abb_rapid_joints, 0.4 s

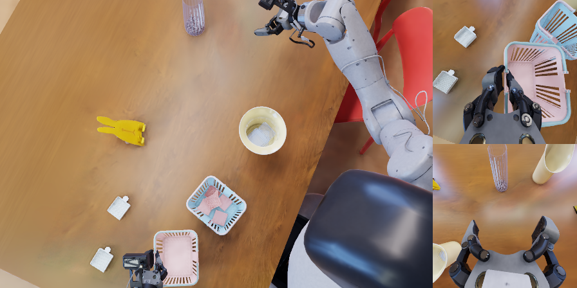R joints -66 -57 111 -85 -54 -29 61, 539 -484 223, 78 13 -61, 17 -99 0, 121. L joints 35 -16 0 -92 30 -26 4, 385 278 104, 41 -65 -64, -78 -61 13, 2. Camera 288 103 1368, 11 -16 -98, -81 -59 0
T_ROB_R: MoveAbsJ [-66.4,-57.3,110.8,-85.5,-53.9,-28.5,61.1], vmax, fine, tool0;
T_ROB_R: g_MoveTo 120.6;
T_ROB_L: MoveAbsJ [34.6,-16.1,-0.1,-92.2,30.2,-26.0,3.6], vmax, fine, tool0;
T_ROB_L: g_MoveTo 1.9;

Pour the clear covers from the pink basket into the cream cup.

T_ROB_L: MoveAbsJ [36.2,-18.9,0.7,-88.3,31.7,-25.6,6.2], vmax, fine, tool0;
T_ROB_L: g_MoveTo 0.0;
